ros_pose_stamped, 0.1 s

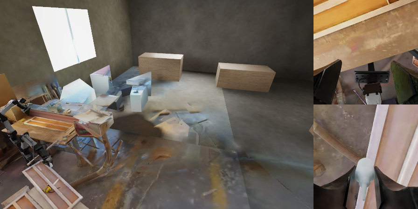R 82 -723 62, 12 -51 -85, -98 -22 -1, 28. L 274 272 300, 45 -2 -89, 0 -100 2, 87. Camera -186 -2428 1556, 71 50 -50, 58 -82 0
right_pose: {position: {x: 0.0824, y: -0.7231, z: 0.0616}, orientation: {x: 0.751, y: -0.602, z: 0.213, w: 0.165}}
right_gripper: {position: 0.0282}
left_pose: {position: {x: 0.2743, y: 0.2718, z: 0.3000}, orientation: {x: 0.973, y: 0.003, z: 0.231, w: 0.012}}
left_gripper: {position: 0.0870}

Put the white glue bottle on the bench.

right_pose: {position: {x: 0.1057, y: -0.6989, z: 0.0865}, orientation: {x: 0.779, y: -0.552, z: 0.242, w: 0.173}}
right_gripper: {position: 0.0118}
left_pose: {position: {x: 0.2742, y: 0.2717, z: 0.3000}, orientation: {x: 0.973, y: 0.002, z: 0.231, w: 0.012}}
